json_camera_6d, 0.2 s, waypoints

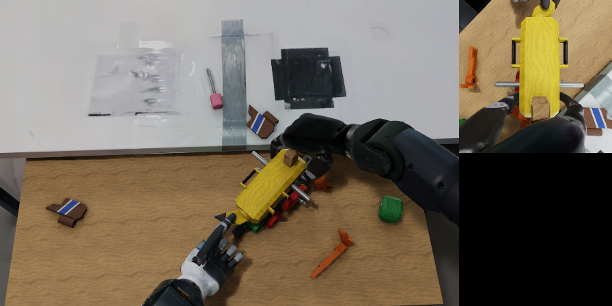R 110 28 919, -19 59 78, -73 -61 29, 56, tips 0 94 172, 1 167 187, -13 98 116, -31 103 119, -51 105 116. L 5 114 901, 35 -90 25, -7 24 97, 16, tips 37 96 172, 37 132 183, 37 94 119, 53 96 115, 70 102 112. Camera 905, 0 -42 -91
{"right": {"position": [0.110, 0.028, 0.919], "rotation": [-0.655, 0.520, -0.549, -0.733, -0.615, 0.292], "gripper": 0.056, "thumb": [0.000, 0.094, 0.172], "index": [0.001, 0.167, 0.187], "middle": [-0.013, 0.098, 0.116], "ring": [-0.031, 0.103, 0.119], "little": [-0.051, 0.105, 0.116]}, "left": {"position": [0.005, 0.114, 0.901], "rotation": [0.935, 0.355, -0.020, -0.070, 0.239, 0.969], "gripper": 0.016, "thumb": [0.037, 0.096, 0.172], "index": [0.037, 0.132, 0.183], "middle": [0.037, 0.094, 0.119], "ring": [0.053, 0.096, 0.115], "little": [0.070, 0.102, 0.112]}}

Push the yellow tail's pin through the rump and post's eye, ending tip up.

{"right": {"position": [0.103, 0.037, 0.918], "rotation": [-0.633, 0.528, -0.566, -0.751, -0.597, 0.282], "gripper": 0.010, "thumb": [0.000, 0.094, 0.172], "index": [0.001, 0.166, 0.187], "middle": [-0.013, 0.098, 0.116], "ring": [-0.031, 0.103, 0.119], "little": [-0.051, 0.105, 0.116]}, "left": {"position": [0.008, 0.115, 0.901], "rotation": [0.916, 0.387, 0.110, -0.176, 0.139, 0.975], "gripper": 0.000, "thumb": [0.037, 0.095, 0.172], "index": [0.037, 0.131, 0.182], "middle": [0.037, 0.094, 0.119], "ring": [0.053, 0.096, 0.115], "little": [0.070, 0.102, 0.111]}}
